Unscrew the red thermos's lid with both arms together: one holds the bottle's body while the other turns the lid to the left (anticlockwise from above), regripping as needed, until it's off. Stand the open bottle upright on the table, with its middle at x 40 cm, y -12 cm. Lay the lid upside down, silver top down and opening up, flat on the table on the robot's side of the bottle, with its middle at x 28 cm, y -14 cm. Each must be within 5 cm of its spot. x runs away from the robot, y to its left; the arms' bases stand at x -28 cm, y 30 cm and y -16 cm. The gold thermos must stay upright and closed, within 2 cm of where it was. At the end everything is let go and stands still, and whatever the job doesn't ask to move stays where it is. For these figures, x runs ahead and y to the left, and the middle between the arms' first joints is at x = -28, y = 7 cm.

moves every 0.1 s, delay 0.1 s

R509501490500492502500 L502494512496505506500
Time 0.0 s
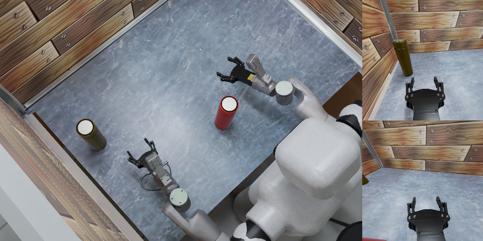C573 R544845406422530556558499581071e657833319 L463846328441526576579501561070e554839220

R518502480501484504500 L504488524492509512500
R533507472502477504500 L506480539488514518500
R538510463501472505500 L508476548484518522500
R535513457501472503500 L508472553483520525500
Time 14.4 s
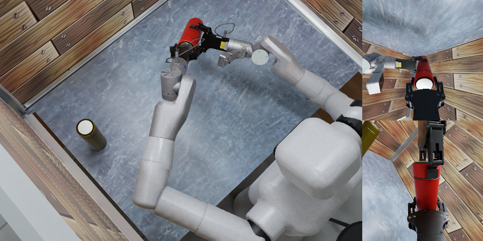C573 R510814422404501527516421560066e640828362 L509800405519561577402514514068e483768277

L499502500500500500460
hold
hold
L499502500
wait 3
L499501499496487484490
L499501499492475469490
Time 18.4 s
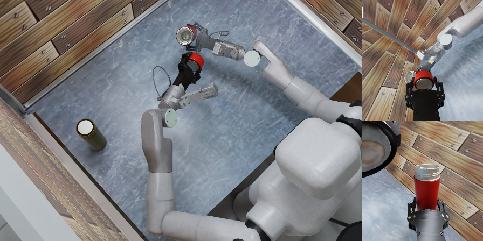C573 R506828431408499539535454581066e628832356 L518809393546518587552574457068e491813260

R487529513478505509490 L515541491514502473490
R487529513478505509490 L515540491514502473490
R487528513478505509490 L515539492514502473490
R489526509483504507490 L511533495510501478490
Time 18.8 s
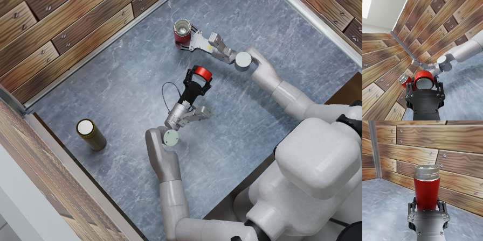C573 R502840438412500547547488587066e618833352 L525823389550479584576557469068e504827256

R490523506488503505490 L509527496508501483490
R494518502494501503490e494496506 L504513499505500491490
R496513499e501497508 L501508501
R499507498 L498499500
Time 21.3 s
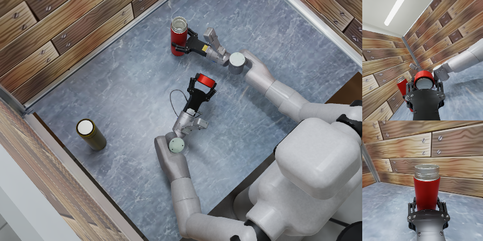C573 R499848440413508550550500587066e614832354 L527830388547466581584547472068e512832260

R500503500e505498506
R500504500e504498506
R500502501
hold
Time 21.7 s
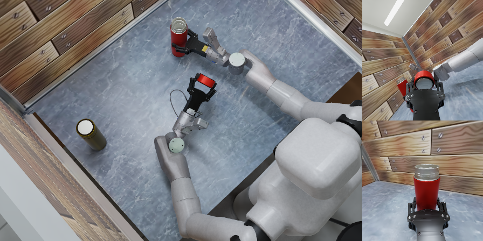C573 R499849440414509550550500587066e615832355 L527830388547466581584547472068e512832260

hold
R500501501
R500503501
R500505501
R499505500
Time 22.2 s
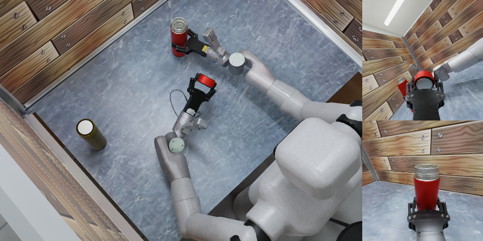C573 R500850440414509550550500586066e615832355 L527830388547466581584547472068e512832260

R499505499
R499506499
R499508498e502498505
R500500500500500500490
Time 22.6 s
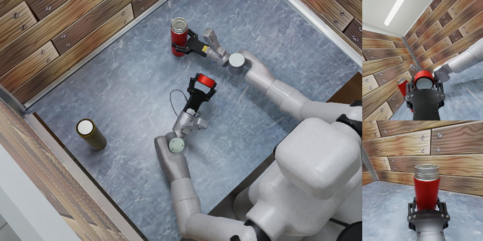C573 R499850440414507550551500586066e615831356 L527830388547466581584547472068e512832260

R500500500500500500490
hold
hold
hold
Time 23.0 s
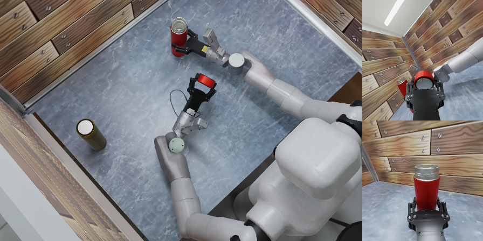C573 R499850440414507550550500586066e616831356 L527830388547466581584547472068e512832260

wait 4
R500501500500500500514
R500501500500500500505
hold
hold
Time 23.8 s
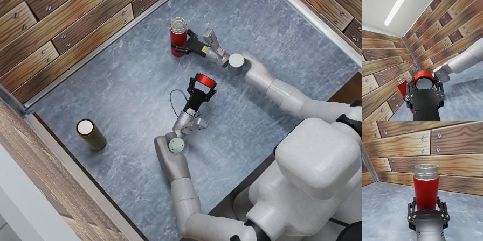C573 R499850440414507550551500586069e616831356 L527830388547466581584547472068e512832260

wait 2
R510498494
R519497489
R530497483498498500500
R535496478495496500500
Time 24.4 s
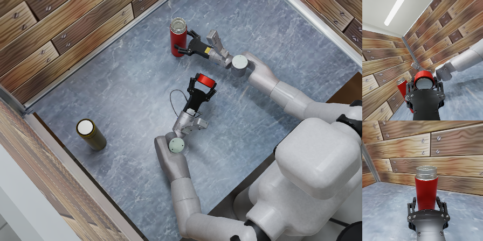C573 R503848437413507550550501587069e621833354 L527830388547466581584547472068e512832260

R538488467485487503500
R538481458476479506500
R538477462476479506500
R534479464476479506500
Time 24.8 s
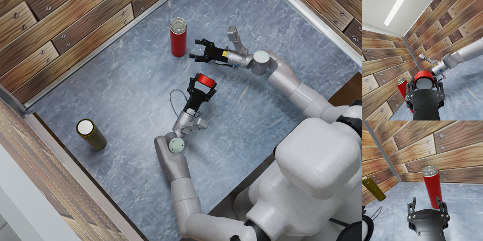C573 R518840420403510522524534591069e639834350 L527830388547466581584547472068e512832260

R531481465477480506500
R530482468478481505500
R527486467479481505500
R524490467479482505500
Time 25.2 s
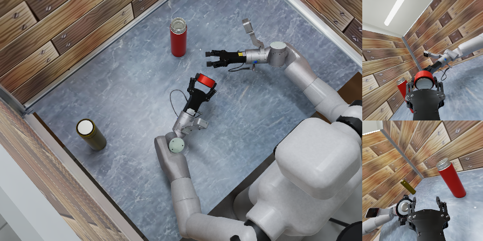C573 R528832406400503493496561579069e647832352 L527830388547466581584547472068e512832260

R518499468481484504500
R514504470483485503500
R508509476487489502500
R504510483491493501500
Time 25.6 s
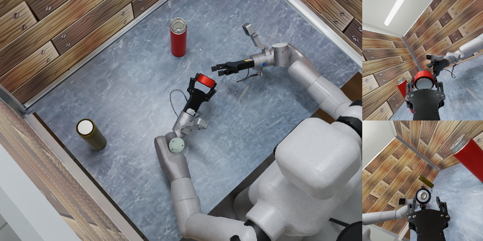C573 R535831392405490470474580554069e650830353 L527830388547466581584547472068e512832260

R502505490496496501500
R500502496
hold
hold
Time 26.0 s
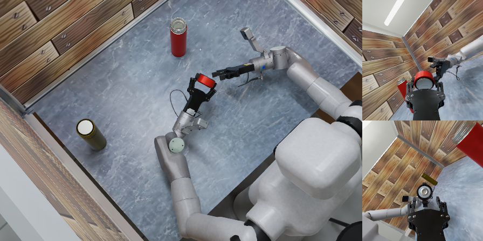C573 R536832389407487467471581551069e650830353 L527830388547466581584547472068e512832260

R496501494
R492501487
R488501484
R486502485
R484500489
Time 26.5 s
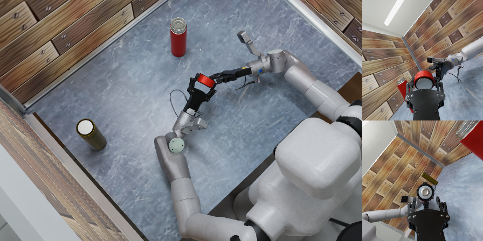C573 R532832385406488467471581551069e648831351 L527830388547466581584547472068e512832260

R481496493
R481493497
R481492500
R489495501
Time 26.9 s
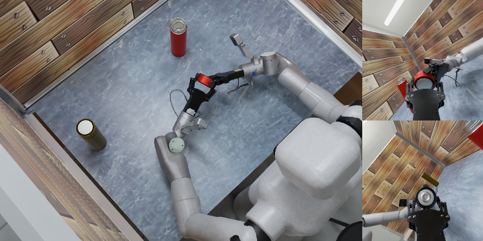C573 R524831383406488467471581551069e644833351 L527830388547466581584547472068e512832260

R496497500
R500500500499500500460
R500500500499500500460
R500500499499500500460
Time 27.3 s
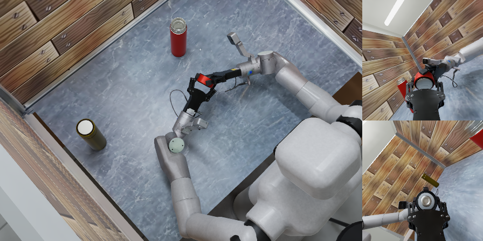C573 R523830383406487467471581551068e642833351 L527830388547466582584547472068e512832260

R500500499500500500460
R500500499500500500460
hold
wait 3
L500500501500500500514
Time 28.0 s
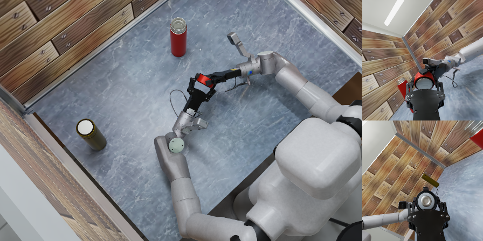C573 R523830383406487467471581551068e642833351 L527830388547466582584547472068e512832260

L500501501
L501500500
L500500500
hold
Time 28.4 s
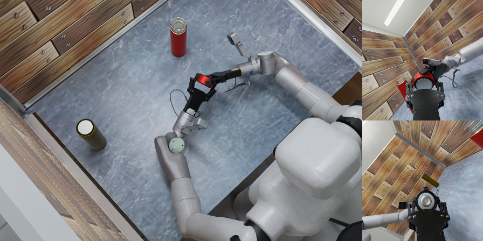C573 R523830383406487467471581551068e642833351 L527830388547465581584547472069e512832259

hold
L495504493
L491507485
L487510479
L486511476
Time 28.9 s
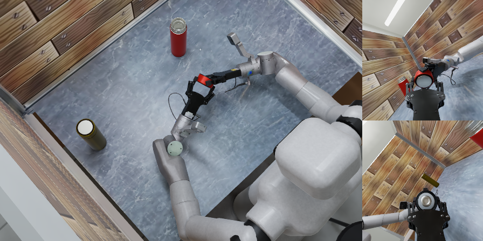C573 R523830383406487467471581551068e642833351 L525832383547465581584547472069e511832256

R500507508506500496490 L486510477
R500514516512501492490 L488509480
R501520527519502489490 L494505489
R501526532524502486490 L498502497
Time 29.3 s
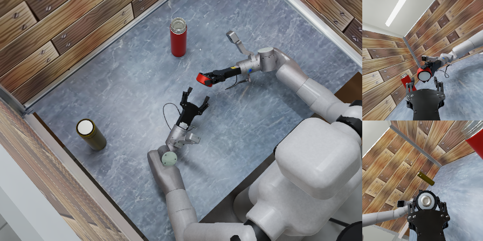C573 R523835387406499467478577560068e643831355 L520835376547466581584547472069e509832251

R501528536526502484490
R501527537526502484490
R501526537526502484490 Le506504501
R501526536526502485490 Le506504501
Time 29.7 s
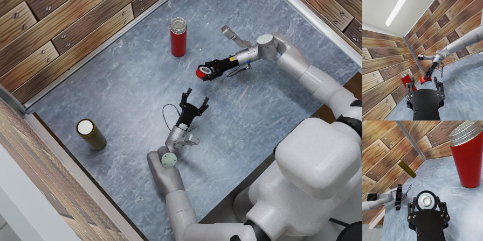C573 R524850402410537477498549587068e643825366 L520836375547466581583548472069e509832251

R500525536526501485490
R501526536526501484490
R500524533523502486490
R500523528520502488490
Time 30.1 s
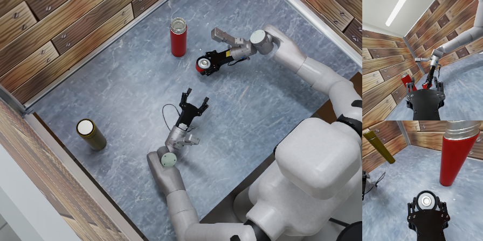C573 R524862416421561497507514599068e641821372 L520835375547466581584547472069e511833251

R499521517513501493490
R498517509506500497490
R500515504
R499511502
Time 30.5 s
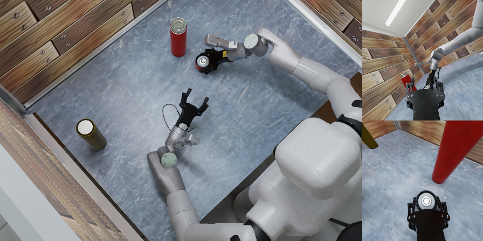C573 R524870421426567506508501600068e639820373 L520835375547466582584547472069e511833251

R499506501 Le505503501
R500502501 Le505503501
hold
hold
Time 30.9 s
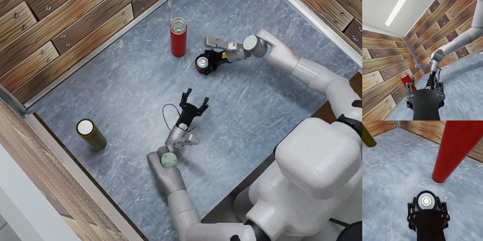C573 R524871421426567506508501600068e639820373 L520835375547466581584547472069e512834251

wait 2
R500502501
R500504501
R500505500
R500506499
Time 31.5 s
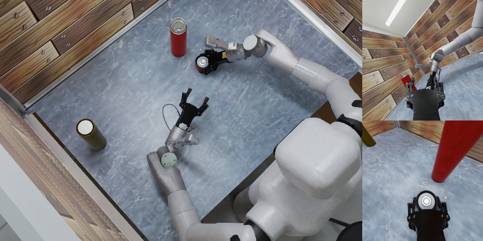C573 R524872421426567506509501600068e638820373 L520835375547466582584547472069e512834251

R500506499
R500506499
R499506499
R500507499
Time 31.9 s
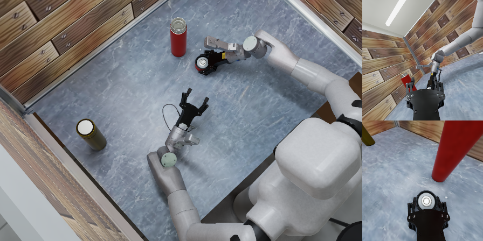C573 R524873421425566506509501600068e638821373 L520835375547466582584547472069e512834251

R500500500500500500490
R500500500
hold
hold
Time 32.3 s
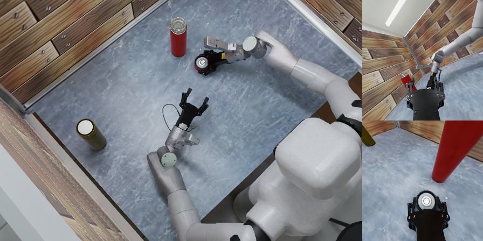C573 R523873422425566506509501600068e638821373 L520835375547466582584547472069e512834251

R500501500500500500514
hold
hold
hold
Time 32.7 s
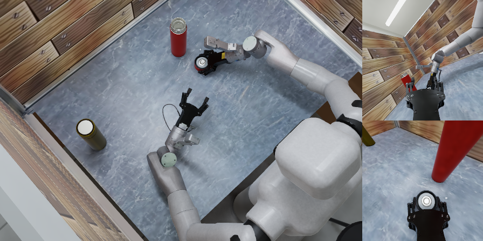C573 R524874422425566506509500600069e639821373 L520835375547466582584547472069e512834251

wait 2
R506494499
R512487499
R520477500
R525471499
R524470500
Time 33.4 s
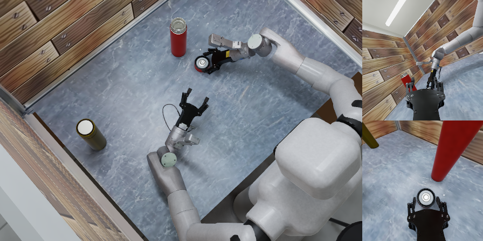C573 R530865421425566506509501600069e644819373 L520835375547466582584547472069e512834251

R522472500
R513484500
R506495501
R502501499
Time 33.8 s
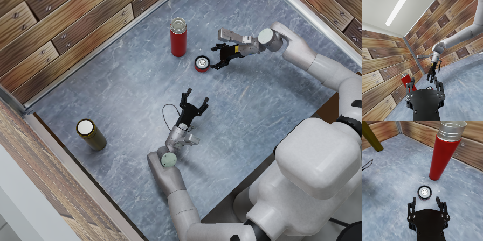C573 R535858421425566506509500600069e651816373 L520835375547466582584547472069e512834251

hold
hold
hold
hold
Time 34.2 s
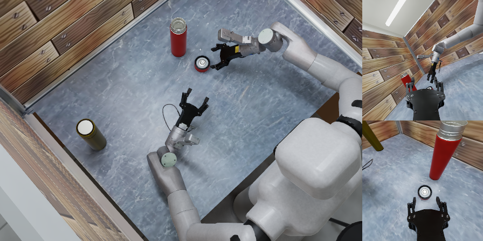C573 R535858421425566506508500600069e651816373 L520835375547466582584547472069e512834251

hold
hold
hold
hold
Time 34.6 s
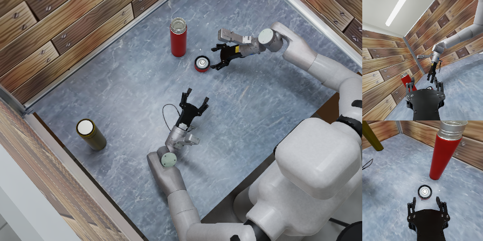C573 R535858420425566506509500600069e651816373 L520835375547466582584547472069e512834251

hold
hold
hold
hold
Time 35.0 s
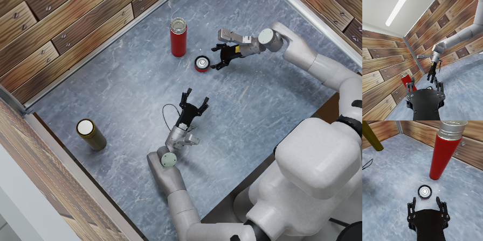C573 R535858420425566506509500600069e651816373 L520835375547466582584547472069e512834251

done
